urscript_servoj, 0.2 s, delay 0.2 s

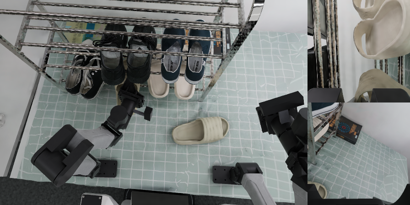R joints 3 44 67 -59 4 -27, 204 -323 282, 81 -3 -59, 26 -88 40, 49. L joints -35 89 16 68 -18 89, 353 167 150, 95 -30 -8, -7 3 -100, 9. Camera 23 48 915, 30 1 -96, 5 -100 0
servoj([0.0504, 0.7624, 1.1707, -1.0367, 0.0659, -0.4730]) # right
rq_move(87) # right
servoj([-0.6185, 1.5535, 0.2785, 1.1938, -0.3061, 1.5601]) # left
rq_move(225) # left

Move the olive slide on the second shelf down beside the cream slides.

rq_move(86) # right
servoj([-0.5251, 1.6169, 0.4349, 1.0190, -0.1814, 1.5334]) # left
rq_move(255) # left
